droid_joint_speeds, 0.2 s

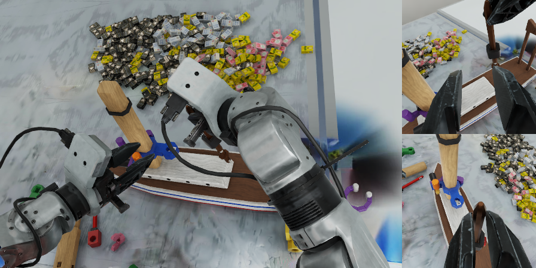R joints -40 -31 17 -14 13 54 43, 347 -36 245, 46 69 -56, 87 -48 12, 10. L joints -10 42 -26 -44 -33 39 11, 286 39 233, 80 -53 -29, -58 -80 -13, 25. Camera 0 -198 717, 53 25 -81, 14 -97 -21

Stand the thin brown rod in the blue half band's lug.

[0.00, 0.10, -0.05, -0.04, 0.11, 0.05, 0.03, 1.00, 0.00, -0.11, 0.00, 0.00, -0.06, 0.03, 0.08, 0.68]
